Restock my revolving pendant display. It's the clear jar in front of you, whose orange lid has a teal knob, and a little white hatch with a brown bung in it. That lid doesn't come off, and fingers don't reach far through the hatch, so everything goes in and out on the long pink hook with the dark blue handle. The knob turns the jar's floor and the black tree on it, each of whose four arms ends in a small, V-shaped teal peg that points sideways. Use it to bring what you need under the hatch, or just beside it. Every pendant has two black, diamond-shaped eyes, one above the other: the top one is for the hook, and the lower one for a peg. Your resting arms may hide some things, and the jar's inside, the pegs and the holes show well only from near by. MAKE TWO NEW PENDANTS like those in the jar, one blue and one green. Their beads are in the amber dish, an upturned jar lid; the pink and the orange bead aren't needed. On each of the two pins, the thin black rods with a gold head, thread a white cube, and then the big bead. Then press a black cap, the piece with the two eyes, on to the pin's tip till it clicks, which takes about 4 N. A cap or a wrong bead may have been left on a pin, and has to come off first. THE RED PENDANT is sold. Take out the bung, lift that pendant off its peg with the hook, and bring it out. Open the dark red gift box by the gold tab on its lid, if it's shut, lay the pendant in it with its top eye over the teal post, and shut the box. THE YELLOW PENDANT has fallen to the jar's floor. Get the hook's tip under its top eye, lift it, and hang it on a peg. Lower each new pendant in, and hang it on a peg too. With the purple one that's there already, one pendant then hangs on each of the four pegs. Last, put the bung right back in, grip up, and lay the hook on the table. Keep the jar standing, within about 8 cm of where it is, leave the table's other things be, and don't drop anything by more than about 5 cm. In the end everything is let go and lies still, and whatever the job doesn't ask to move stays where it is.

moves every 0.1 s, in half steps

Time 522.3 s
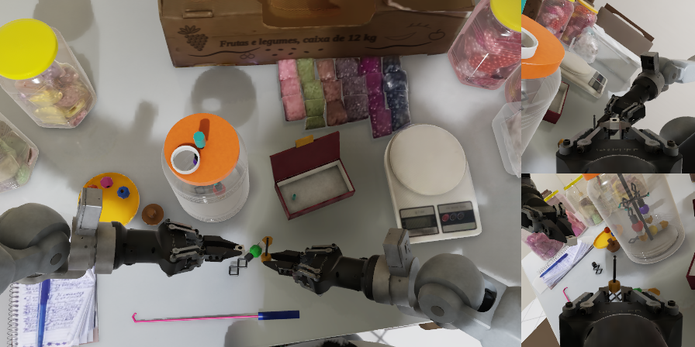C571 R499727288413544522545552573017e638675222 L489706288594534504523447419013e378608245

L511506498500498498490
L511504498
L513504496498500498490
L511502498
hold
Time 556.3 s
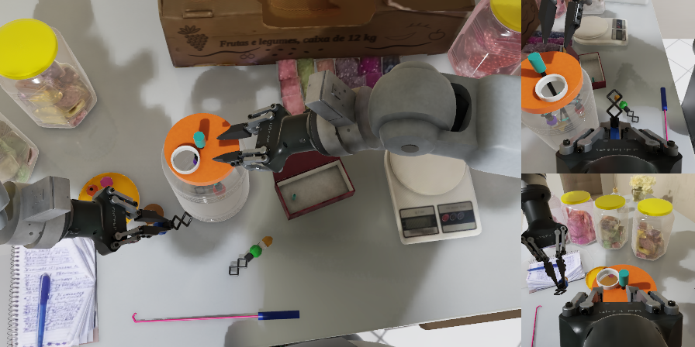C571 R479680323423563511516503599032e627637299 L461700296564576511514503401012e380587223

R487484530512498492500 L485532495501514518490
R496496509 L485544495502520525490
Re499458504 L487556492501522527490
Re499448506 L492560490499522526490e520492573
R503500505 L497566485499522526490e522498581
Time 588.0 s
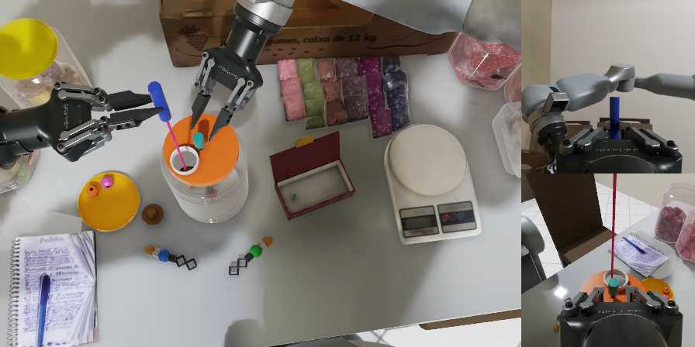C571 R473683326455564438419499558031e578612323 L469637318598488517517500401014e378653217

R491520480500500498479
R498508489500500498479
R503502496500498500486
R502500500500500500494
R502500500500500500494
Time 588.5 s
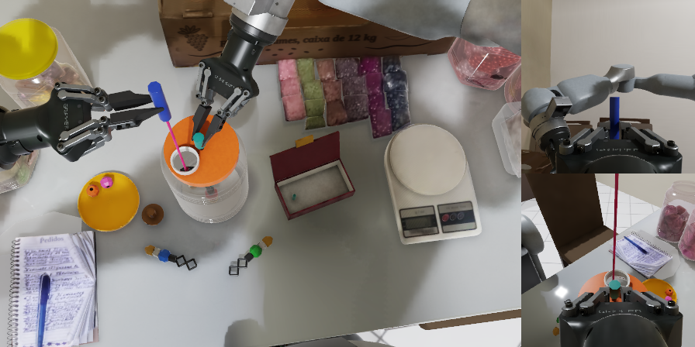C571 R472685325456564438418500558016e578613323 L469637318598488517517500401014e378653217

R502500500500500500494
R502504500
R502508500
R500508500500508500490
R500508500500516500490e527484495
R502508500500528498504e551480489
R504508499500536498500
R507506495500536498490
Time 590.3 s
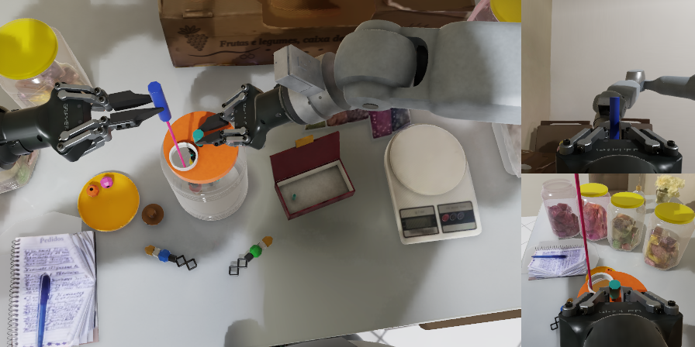C571 R472685327423564498497499600016e615613310 L469637318598488517517500401014e378653217

R502506488498536498500
R502506490498536498490
R502506490500536500490
R502506488500536500504
R502506488498536500500e475502516
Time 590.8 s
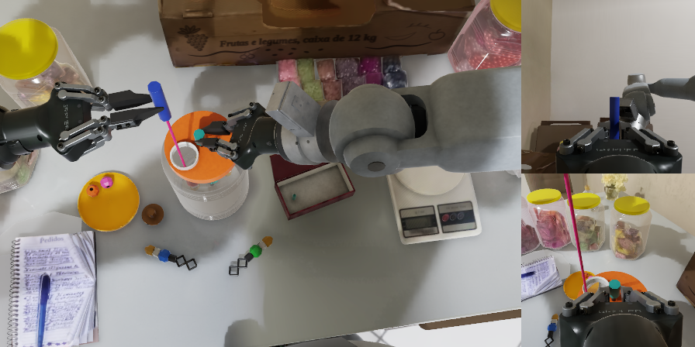C571 R473685328428563528536500593016e615618310 L469637318598488517517500401014e378653217

R500506488498534498490e464502522
R500508488500534498490
R498506489500526500504
R498506487498518500500
R498506489498510498514
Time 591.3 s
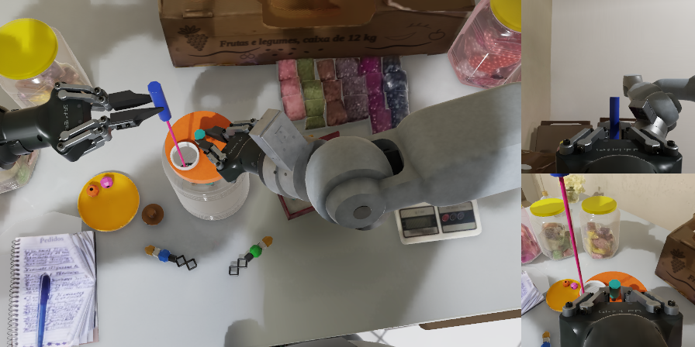C571 R473685328438564546559499581017e607620315 L469637318598488517517500401014e378653217

R498506487498502498514
R497504491498498500511
hold
hold
hold
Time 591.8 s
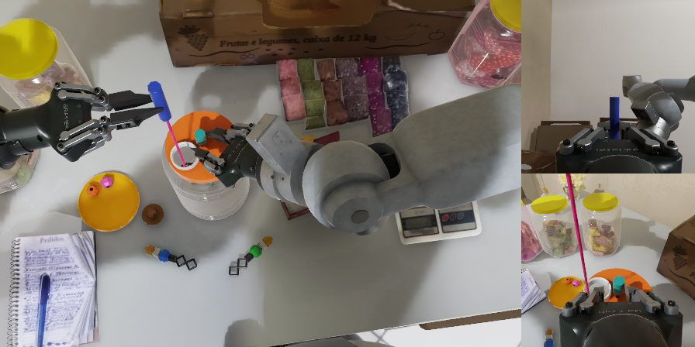C571 R473686327438564545559500581029e607620315 L469637318598488517517500401014e378653217

hold
R512486490
R525474482
R540472467496492501540
R552482458491486503540
R544490471493490503529e573508452
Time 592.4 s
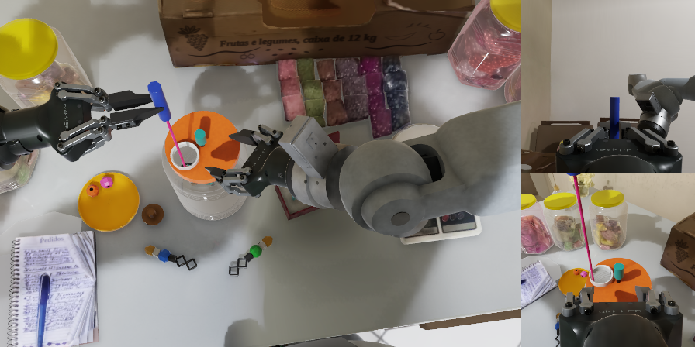C571 R482682320436566539554503584063e618619308 L469637318598488517517500401013e378653217

R536518478499492506511e558530458
R535544474501492508500
R542562469497494506500
R533564473501498506500
R528568481505502507500
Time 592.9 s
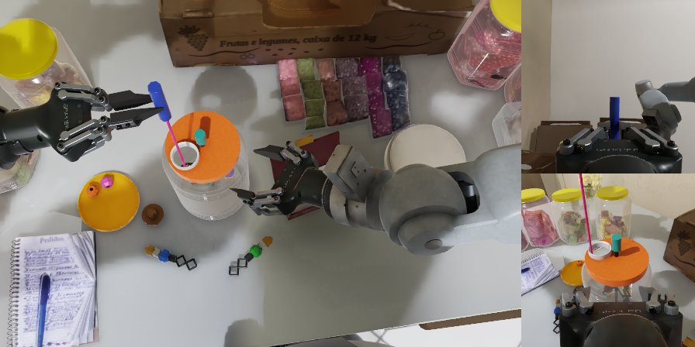C571 R490693316429559539550503587070e631627297 L469637318598488517517500401013e378653217

R520558479
R520560481501502504500e519546473
R519562487508502510500e520554467
R524574482503504507500
R518552489500502502500
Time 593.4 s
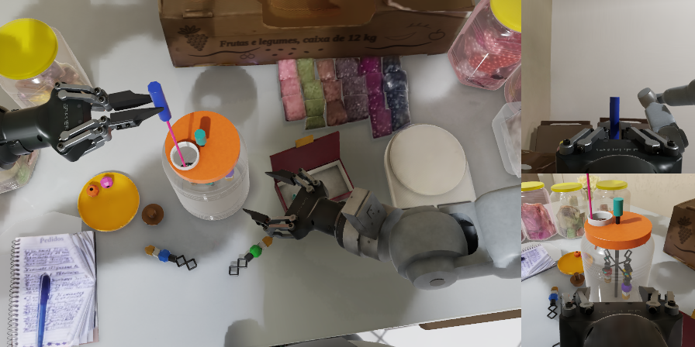C571 R494707313427553542551502586070e634637292 L469637318598488517517500401013e378653217

R513538494502502502500
R511534496505502505500
R514538492
R511532496502502502500
R507522497e504520489
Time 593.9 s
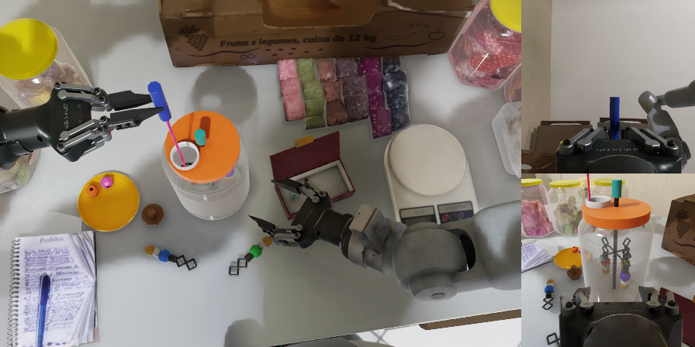C571 R496714312425549545552500585070e635641290 L469637318598488517517500401013e378653217

R507522495e504518489
R506514499502502502500
R504512501
R505516497
R504514499502500502500
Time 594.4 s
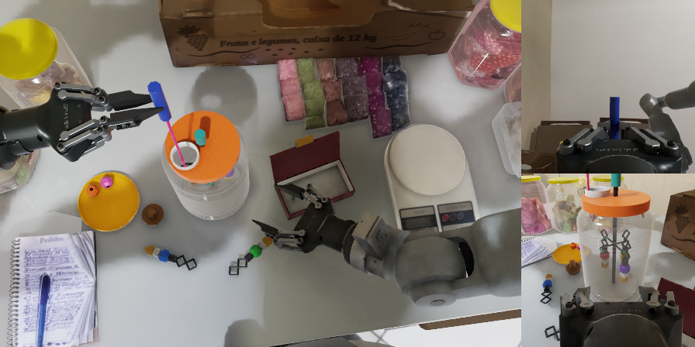C571 R498718311425548546553500585070e636644288 L469637318598488517517500401013e378653217

R502510498
R503510496
hold
hold
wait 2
L497512506500502500490
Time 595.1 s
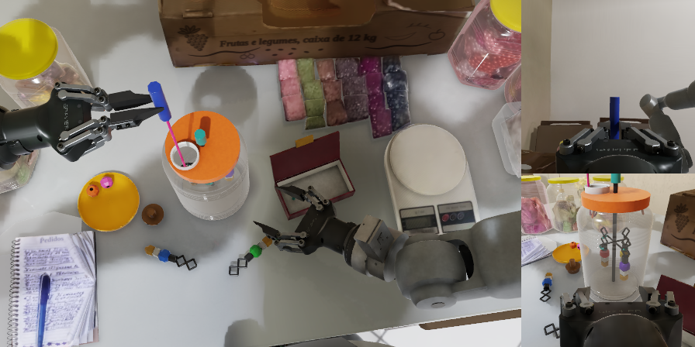C571 R498719311425547547553500585070e636644288 L469637318598488516516500401013e378654217

L494524511
L491532515498502500490
L494528509
L495522507
L497514504
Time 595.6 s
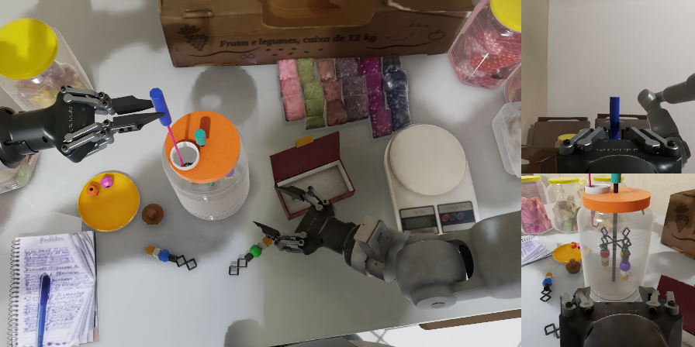C571 R498719311425547546553500585070e636645288 L468643319598489514514500401013e379657219

L497514504
L499514504
L499516504
L500514502e496492499
L498514502e496490499
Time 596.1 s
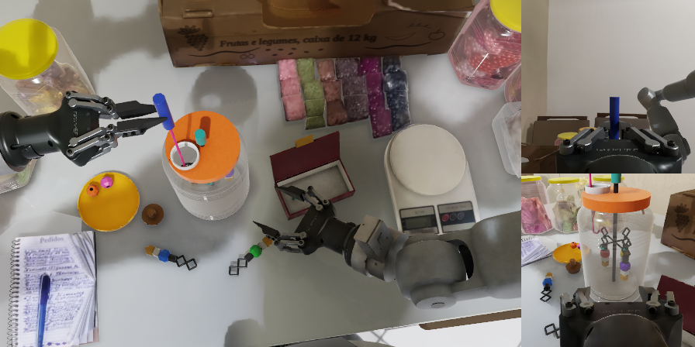C571 R498719311425547546553500585070e636645288 L468646319598488514514500401014e379657219

L495512503
L497506504
L498504502
L498504502
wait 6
L499500504
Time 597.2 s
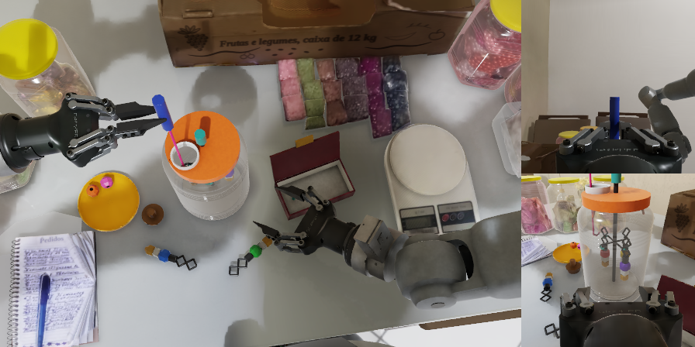C571 R498719311425547546553500585070e636645288 L467648319598489515515500401014e379657219

L499500508
L500498514
L501498518
L499496516
L498492514
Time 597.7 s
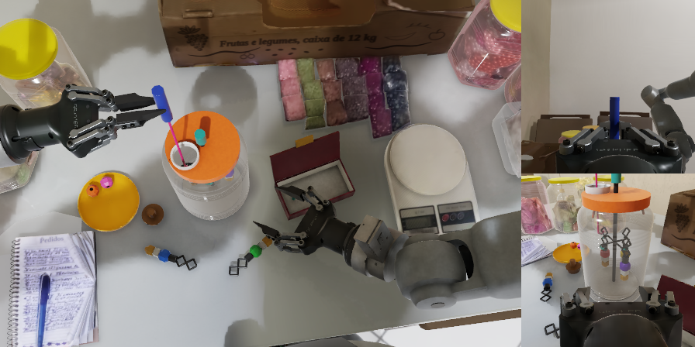C571 R498719311425547546553500585070e636645288 L467648323598489515515500401014e380659222

L499486508
L501482504
L502480500e493484503
L502478498e492480501
L504486491
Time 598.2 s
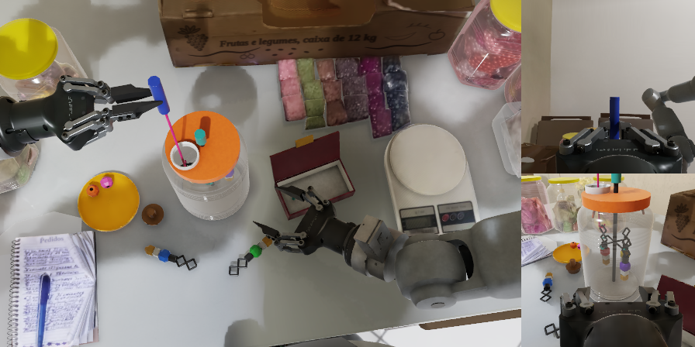C571 R498719311425547546553500585070e636645288 L467644323598489515515499401014e379657223

L504492487
L504496489
L504494491
L504492489
L502492486
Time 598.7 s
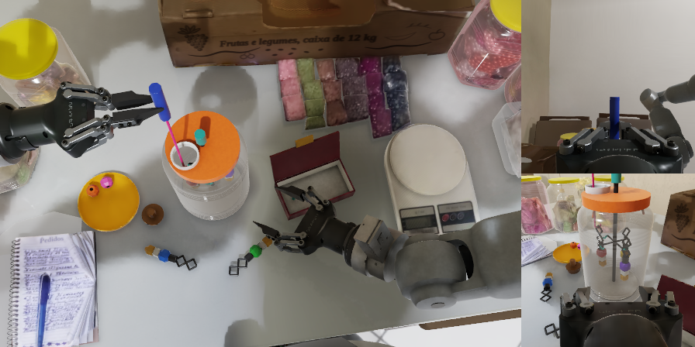C571 R498719311425547546553500585070e636645288 L467644321598489515515499401014e378655221

L504494489
L503496494
L502494498
L500494498
L500494498
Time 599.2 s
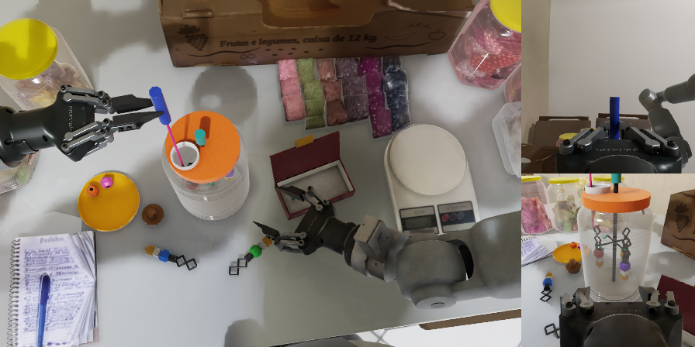C571 R498719311425547546553500585070e636645288 L467643320598489515515499401014e378654220

L502496498
L502498500
hold
hold
hold
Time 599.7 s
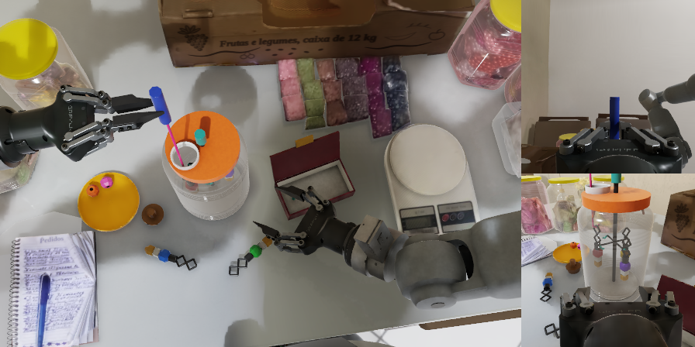C571 R498719311425547546553500585070e636645288 L467643320598489515515500401014e378654220

hold
hold
hold
hold
hold
hold
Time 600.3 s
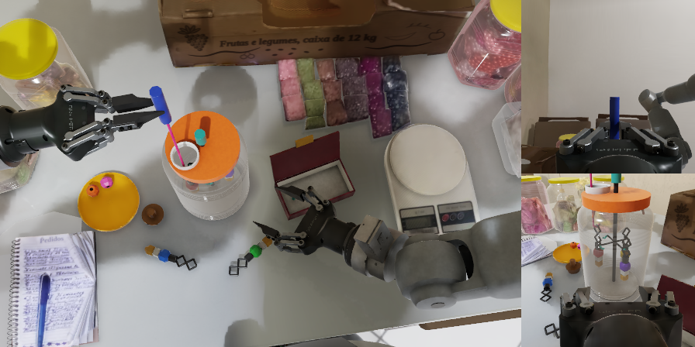C571 R498719311425547546553500585070e636645288 L468643320598489515515500401014e378654220

R501486514505502507464 L500494500
R505472527512504514464 L502488498
R513462543515506519475 L502476498
R514456549516508523492 L502468498498500502490
R513468541513506517500 L500474500
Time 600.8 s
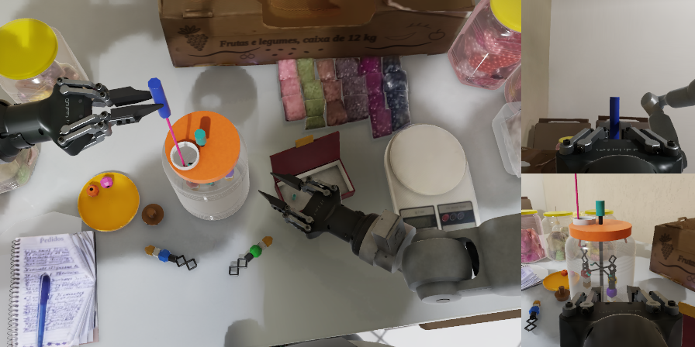C571 R499710319421529553556499583035e638644285 L468638320598489515515499401014e378652220

R513466543515506517500 L500470498
R513448555520508526500 L500460500
R517446564521510528500e503522484 L501450496
R517446564521510528500e500530486 L501452494504500501490
R517446564521510528500 L503450496
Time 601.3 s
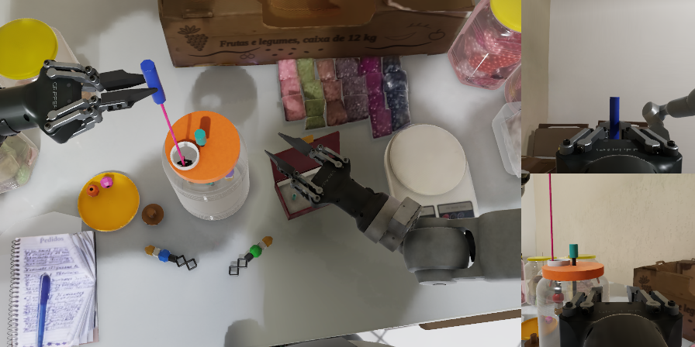C571 R502695332421498561561499579034e638648282 L468627320598489515515500401014e377650221

R515446564521510528500 L502444502
R509470538511506516500 L500446502
R503496515e503518484 L500452500
Re508516479 L500446500
R505500505 L500432498
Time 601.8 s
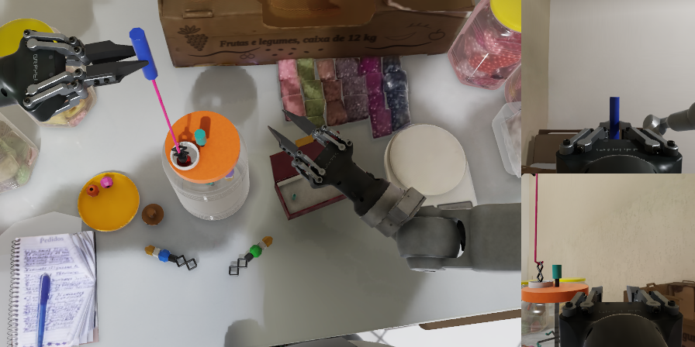C571 R503690338423486563563500577034e637653281 L468615320598489515515500401014e377649224

R503500505 L500446498
R504500503 L502450502
L505442507
Re505512485 L508436514
Re505514483 L512444522
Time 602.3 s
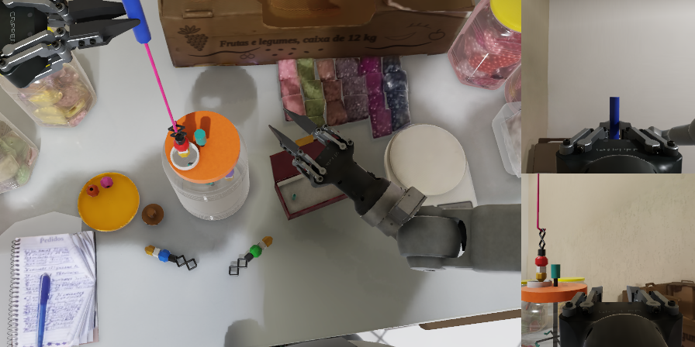C571 R503690339424486563564500577034e638654280 L470598321598489515515500401014e377648232

L520462536500488498490
L525472545500474498490
L539488543500470502490e489478480
L545498546500468502490e489478480
Re503514482 L549514545500468502490
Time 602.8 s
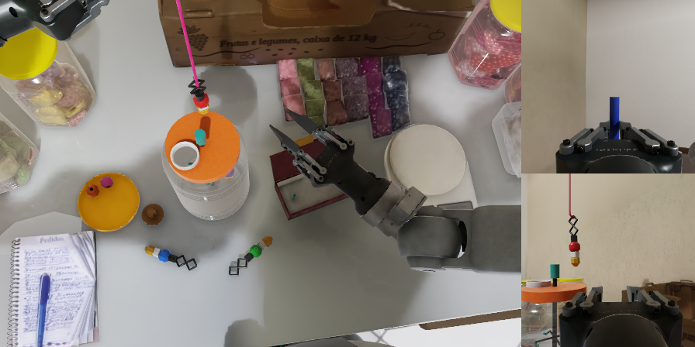C571 R503690339424486563564500577034e638654279 L477593336591488540541500409014e377646234

Re503516482 L554524540500472502490
L539518519500484502490
L541526511500484500490
L544536526500474500490e502506498
L542530505500488502490e500500500
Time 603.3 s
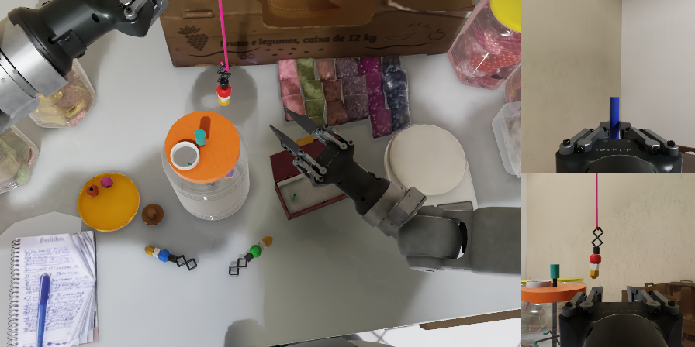C571 R503690339424486563564500577034e639656277 L487599344580489559559500419014e378649234

L540530495500490502490
Re503514484 L533536506500480500490
Re503514482 L538536494500488500490
L530528491500490500490
L523526496500488500490
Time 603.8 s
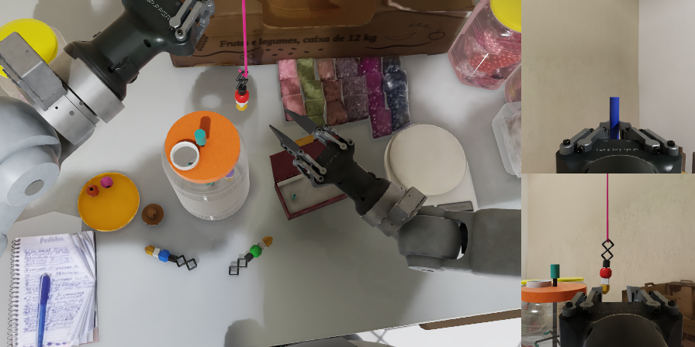C571 R503690339424486563564500577034e639657275 L493606346571489570570501429014e379651235

L528528491500492500490
L521522494500494500490
L516518493
Re503512484 L514514492
Re503514484 L509514495
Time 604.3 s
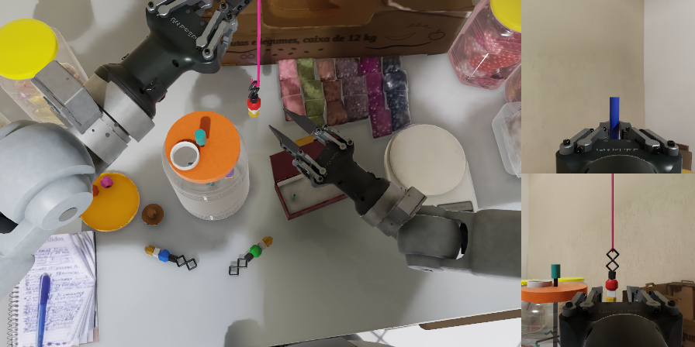C571 R503690339424486563564500577034e639658274 L496610344568489572573501432014e380654236

L509514497
L509512497
L509512497
L507510495
L505508497
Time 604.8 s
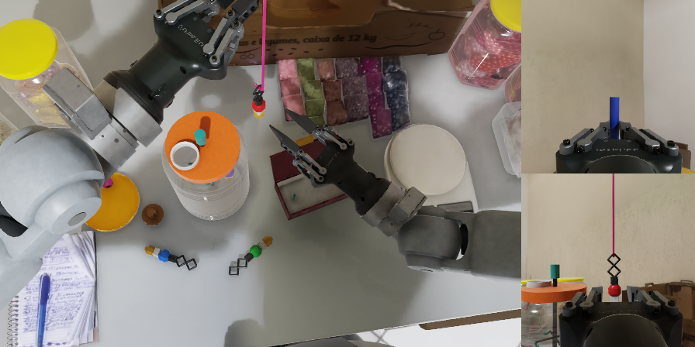C571 R503690339424486563564500577034e639659273 L498612344568489572573501432014e381655236

Re500508490 L504504499
Re499508492 L502504498
hold
hold
hold
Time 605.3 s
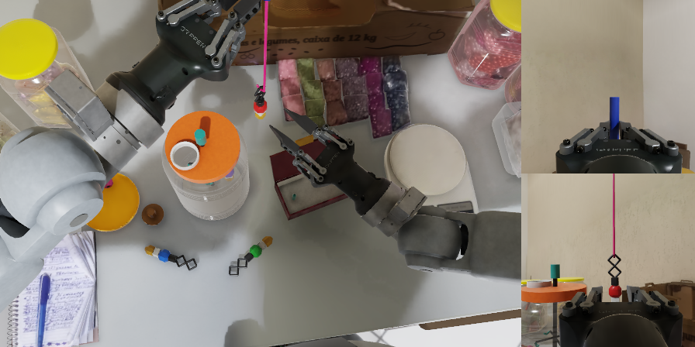C571 R503690339424486563564500577034e639659272 L498613344568489572573501431014e381655236

hold
hold
hold
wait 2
R493498505
R486498512
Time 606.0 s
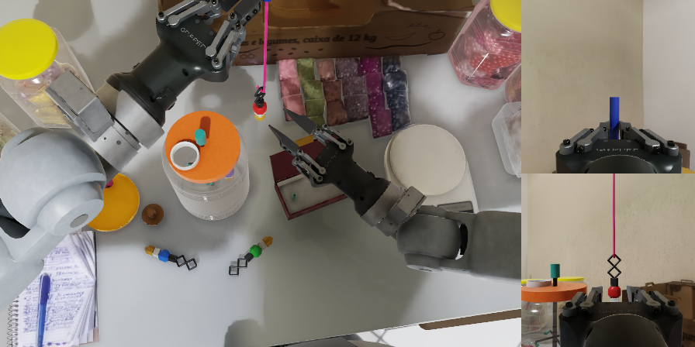C571 R503690339424487563564500577034e639660272 L498613344568489572573501431014e381655236

R476494520
R471494525
R469492527e478530508
R471494527e479532504
R485498518500502502472
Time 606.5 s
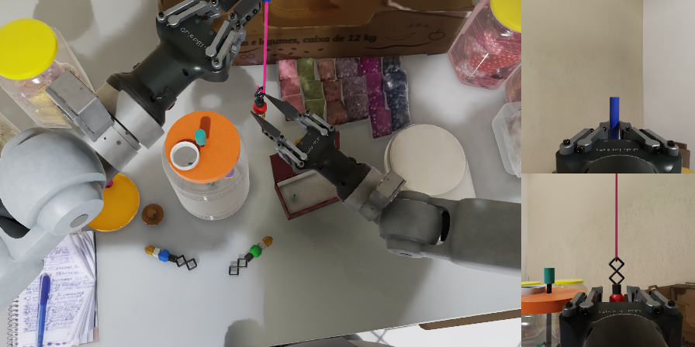C571 R496688344424486563564500577030e635665275 L498613344568489572573501431014e381655236

R495500507500502500472
R500502502500502500482
R502500502500500500494
R500500500500500500494
R500500500500500500494
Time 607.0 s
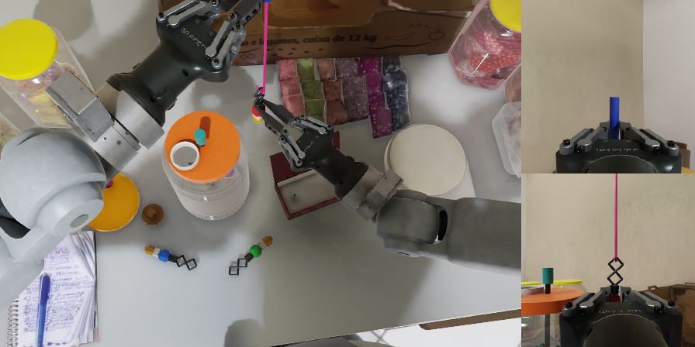C571 R495688345424486563564499577013e634666275 L498613344568489572573501431014e381655236

R500496502
R500492500
R495488503
R492486509
R483488515
R474492520
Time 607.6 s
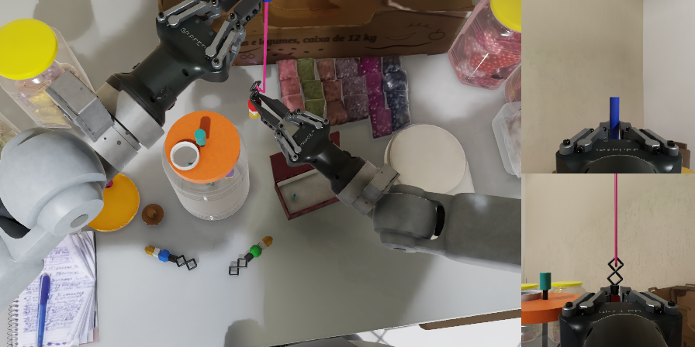C571 R493687347424486564564500577013e633666276 L498613344568489572573501431014e381655236

R483496515 L502484498
R495496507e495510495 L505468497
Re499508492 L505472497
L505478497
L504478499
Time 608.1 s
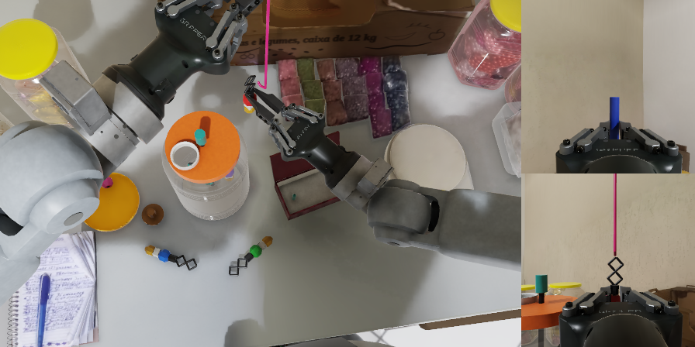C571 R492686348424486564564500577013e632668276 L499608343568489572573500432014e381654239

L503474496
L502480498
L502484498
L502486498e495484507
L502486498e495480505
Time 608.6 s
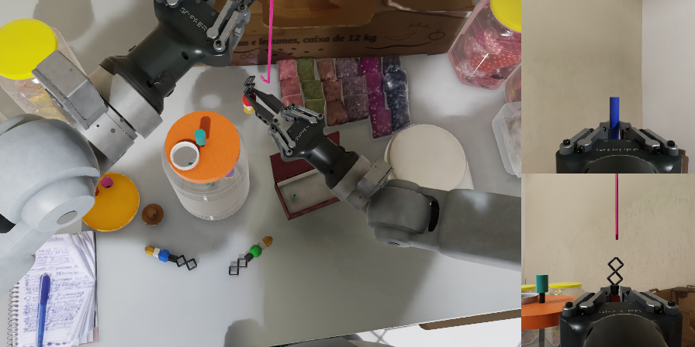C571 R492686348424486563564499577013e632668276 L500603343568489572573500431014e381653241

L500488500
L502490500
L500496502
hold
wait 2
R505502493499496494490 L482504489498500498490
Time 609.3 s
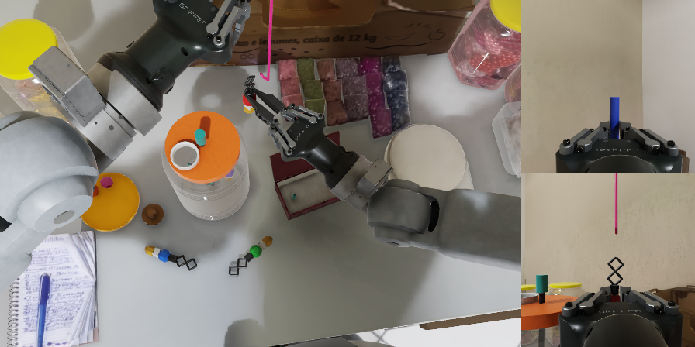C571 R492686348423487563564499577013e633667276 L499602342568488572573500431014e380650239

R513502486497492485490 L464508473496500497490
R519496483498490479490 L450512463496500497490
R518492479498488477490 L446512458
R518494481496488479490 L446516462496500497490
R518494481498488479490 L448516460
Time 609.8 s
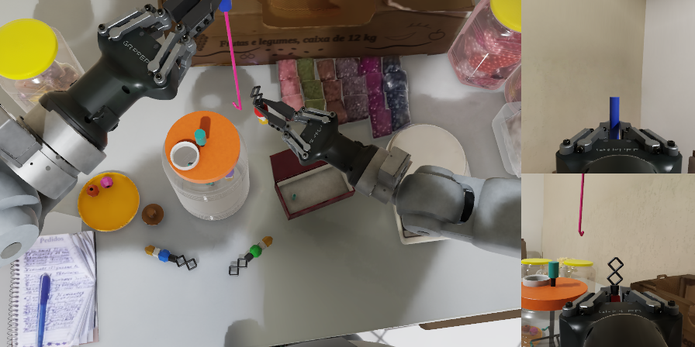C571 R495688344417503556556491583013e639657274 L487604334568488572572496431014e373636216

R520494481498488479490 L448520458496500499490
R519492483497490481490 L452524461496500499490
R519490483498490479490 L454536463494500499490e549352417
R518492479498488477490 L454542461494500497490e550392434
R517488483498488479490 L458542462
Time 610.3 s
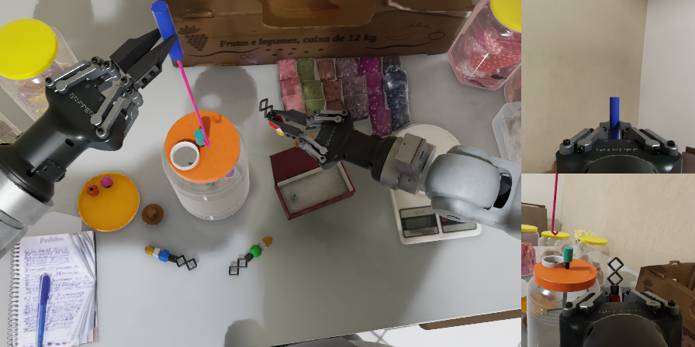C571 R501688338414524545542484589013e645645271 L474610322569488572571492430014e382594189

R519494483498488479490 L466546463494500497490
R519496483498488477490 L470550462494500497490
R517496487497490481490 L475544469
R517498487500488480490 L481548470496500497490
R520508481499486473490 L481558468
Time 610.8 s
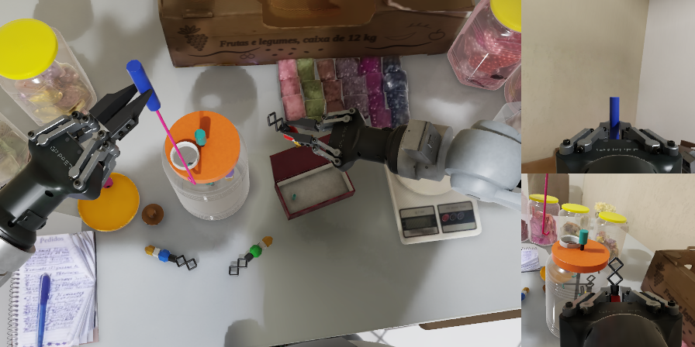C571 R506691334417544534528479594013e648639269 L467622313569488572571489430014e388586183

R514500488499492482490 L488544478e497510493
R510502492499492484490 L489544480496500497490e493520493
R515514484498488477490e497504508 L491554472
R512508492499490482490e496504509 L490552476
R512514492497490483490 L492554478496500497490
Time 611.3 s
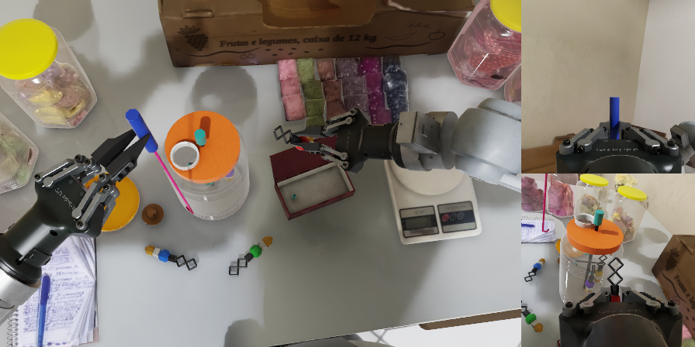C571 R509693330423558527516478596013e647639270 L465633308569488572570487430014e388588183

R514524490498488477490 L494562477e483534503
R514524492498490477490 L494562477496500497490e482542499
R510524490498490479490 L494558479
R512530492498488477490 L494564477498500498490
R512532492498488477490 L494566477
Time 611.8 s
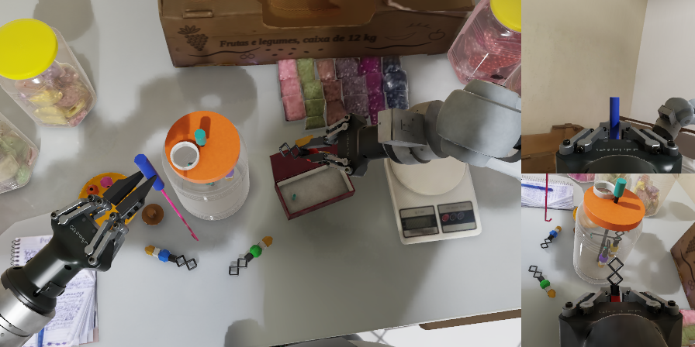C571 R513702327436575517500478598013e643638278 L464650300570488571569485429014e383596186

R511536494500490480490 L492566478496500497490e487550496
R512542492498490477490 L494566477
R510542492496490477490e475464548 L494564477496500497490
R511542496498488477490 L492564478
R515546497500488476490 L494566477e501570470
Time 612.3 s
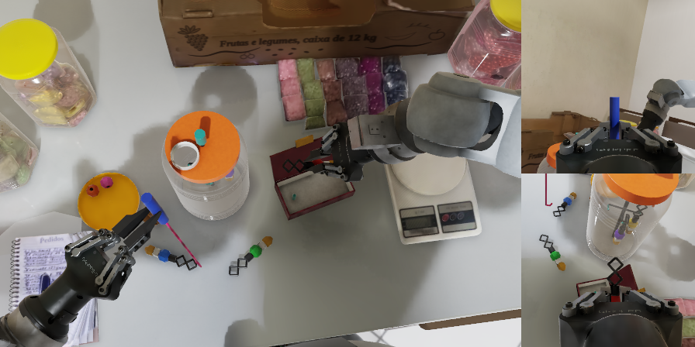C571 R516713325451587509486482597013e636631290 L463667294570488571569482429014e381609183

R515546497500490478490 L494562477498498498490e506568468
R517554495499488471490 L494536487
R519562493498486467490e417414577 L494512497
R516538501500488478490
R512534502501492484490 Le513524472
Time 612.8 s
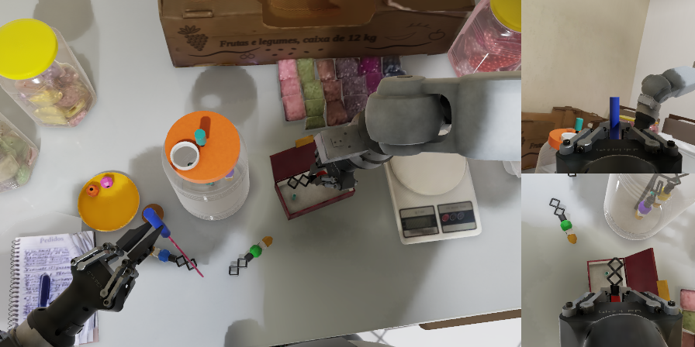C571 R519725324470595504473487595013e622616305 L463673291569488571569481430014e382616179

R511538498499494486490 Le516530464
R509538494499494486490
R508526499500496490490e457470523
R506520501499498494490e467472516 Le518532469
R505518505 Le523540459
